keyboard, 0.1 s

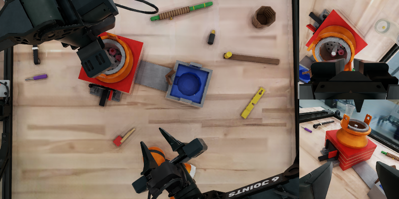R 4 688 -67, -51 32 80, 77 -24 59, 53. L -140 687 170, 15 98 9, -48 -1 88, 18. Camera 865, -1 100 4, 100 1 0

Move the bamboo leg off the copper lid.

R> d12 f2 s27 q3 j1 x7 L> x1
